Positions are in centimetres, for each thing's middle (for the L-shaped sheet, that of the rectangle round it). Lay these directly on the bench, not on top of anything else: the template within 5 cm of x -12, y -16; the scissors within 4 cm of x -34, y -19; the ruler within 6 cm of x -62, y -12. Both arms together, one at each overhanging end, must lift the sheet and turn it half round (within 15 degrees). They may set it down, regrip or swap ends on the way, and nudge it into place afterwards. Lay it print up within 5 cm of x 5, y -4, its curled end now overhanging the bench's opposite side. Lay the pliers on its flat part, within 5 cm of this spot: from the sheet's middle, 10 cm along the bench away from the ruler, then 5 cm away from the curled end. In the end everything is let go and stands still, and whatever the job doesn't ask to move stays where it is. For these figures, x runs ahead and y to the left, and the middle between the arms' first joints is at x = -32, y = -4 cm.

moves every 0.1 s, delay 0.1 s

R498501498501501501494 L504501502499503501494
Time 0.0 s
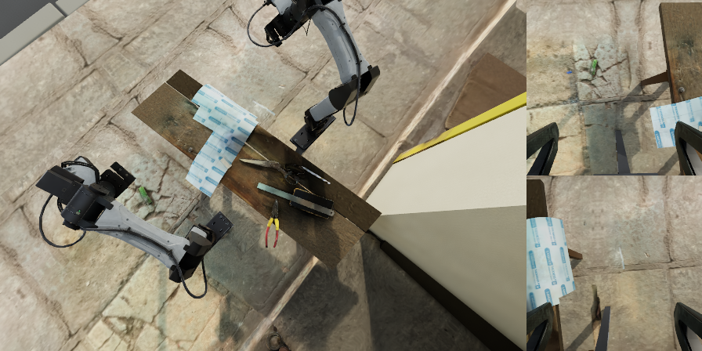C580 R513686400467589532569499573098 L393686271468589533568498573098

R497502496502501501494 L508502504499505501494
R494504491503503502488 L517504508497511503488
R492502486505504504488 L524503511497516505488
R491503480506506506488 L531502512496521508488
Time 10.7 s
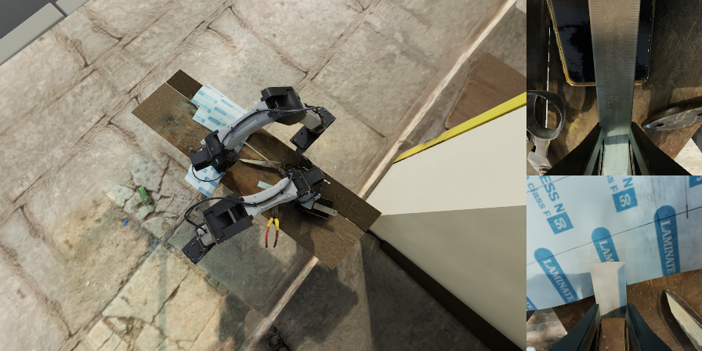C580 R467754302499600498575502566022 L527751273499600500464499407023

R500498501
hold
hold
hold
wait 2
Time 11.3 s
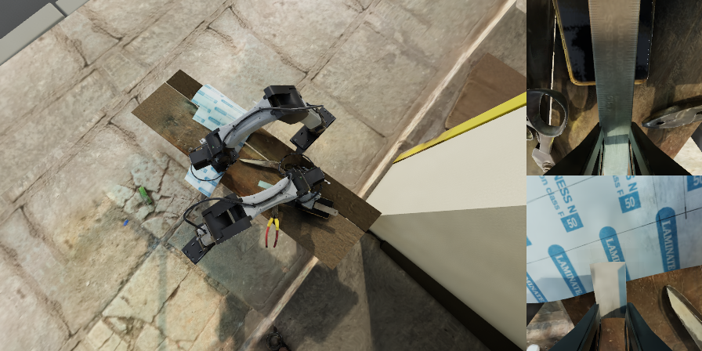C580 R467753302499600498575502566022 L527750273499600500464500407023

hold
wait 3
R506501505500498499500 L503501497500497500500
R512501509500497499500 L506501495500494500500
R524501518500495499500 L511501490500489500500
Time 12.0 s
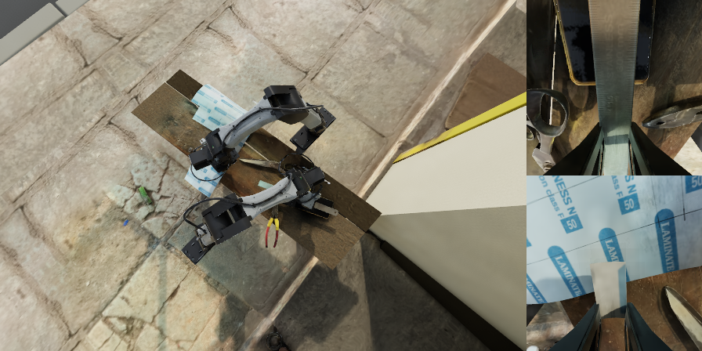C580 R469754303500600499574501567022 L528750272500600500466500406023

R532500525500493499500 L516502485500484501500
R525498520500493500500 L513505487499485502500
R524499523500493500500 L512507487499483502500
R527502525500492500500 L513507487499481502500
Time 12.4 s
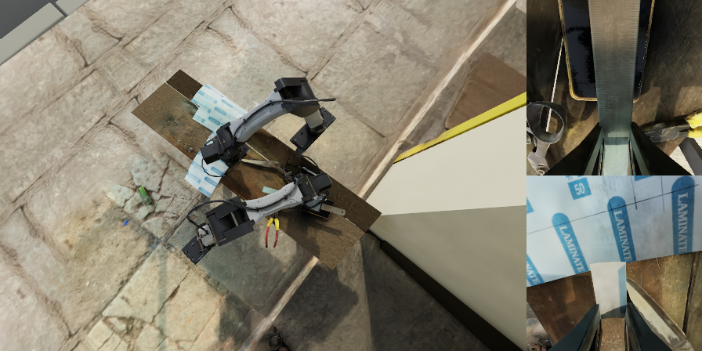C580 R477752308500600499570501572021 L532749268500600500476500403023

R533503530500491499500 L516505485500480501500
R532502530500490500500 L517505484500479501500
R533502529500490500500 L516505484499478502500
R533503529500490499500 L516506485499478502500
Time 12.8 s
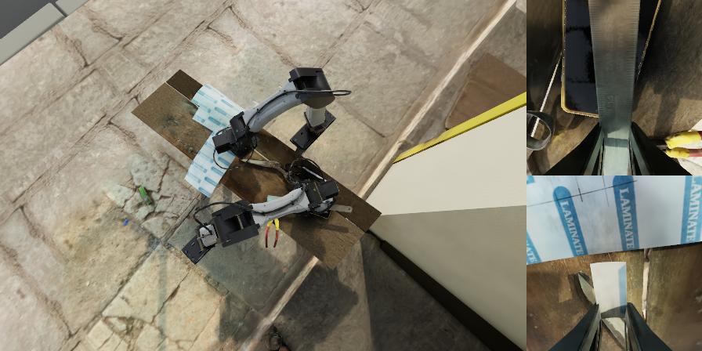C580 R489752318500600499564500577021 L538749263501600500492500400023

R533503529500489499500 L518507484499476502500
R534504529500489499500 L519506481499475502500
R528505524500490499500 L516506484500478501500
R522511520500491499500 L518506482500476501500
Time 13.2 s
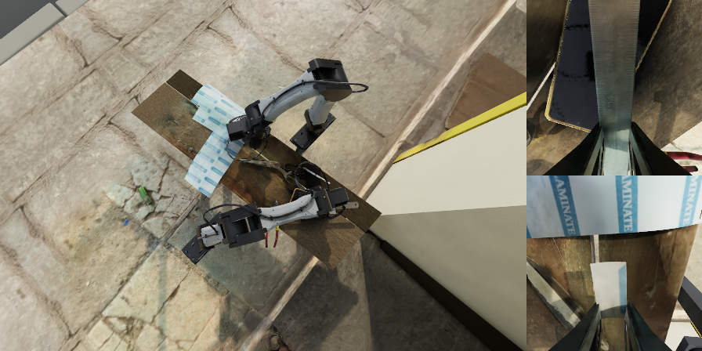C580 R499751327500600499557501582021 L545749258501600500511500401023

R519517519501492499500 L520506481500473502500
R513523516501494498500 L525507478500471502500
R508525513500496498500 L525508477500469502500
R503525509500497498500 L525508477500469501500
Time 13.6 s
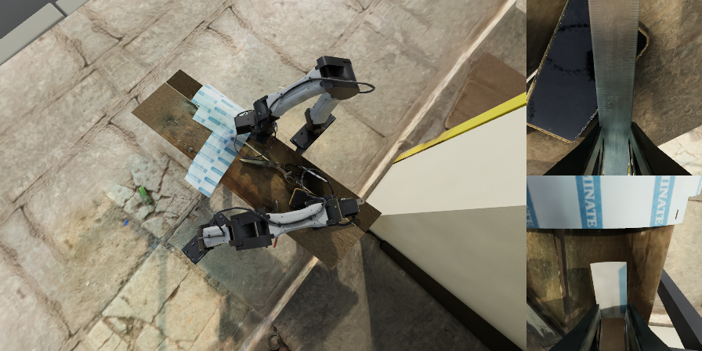C580 R501756331498600499552502585021 L554749250500600500537500407023

R504526507500498496500 L525507478500468501500
R506522505500499495500 L525507478500468502500
R508516505500499495500 L525508477500468502500
R508511504500500496500 L525509477500468501500
